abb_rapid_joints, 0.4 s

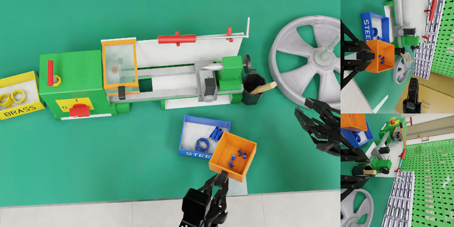R joints -10 -79 52 -103 -64 -22 10, 474 -283 191, 76 60 -24, 62 -78 0, 29. L joints 4 27 -58 -123 33 21 39, 323 -86 117, 78 -49 -39, -45 -87 18, 16. Camera 139 38 1089, 35 -1 -94, -3 -100 0
T_ROB_R: MoveAbsJ [-10.2,-78.8,51.8,-103.4,-63.5,-21.8,9.7], vmax, fine, tool0;
T_ROB_R: g_MoveTo 29.2;
T_ROB_L: MoveAbsJ [4.3,26.6,-58.4,-123.4,33.3,20.8,39.2], vmax, fine, tool0;
T_ROB_L: g_MoveTo 16.1;

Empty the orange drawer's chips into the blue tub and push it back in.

T_ROB_R: g_MoveTo 31.7;
T_ROB_L: MoveAbsJ [7.6,23.8,-43.2,-128.2,63.8,24.6,40.8], vmax, fine, tool0;
T_ROB_L: g_MoveTo 0.0;
